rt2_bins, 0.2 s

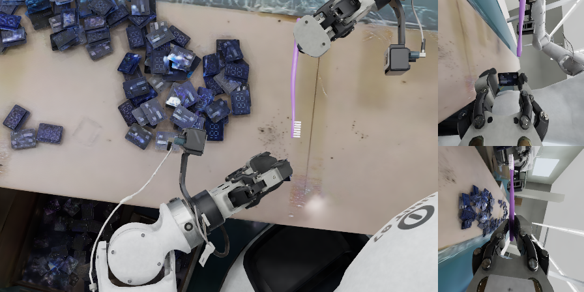R 375 -121 214, 0 97 -25, -7 24 97, 10. L 256 9 158, -10 -99 -6, -24 -4 97, 42. Camera 209 156 1009, 15 -11 -98, -59 -80 0

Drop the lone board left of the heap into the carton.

0 118 125 116 121 152 110 255 131 157 117 162 129 151 255
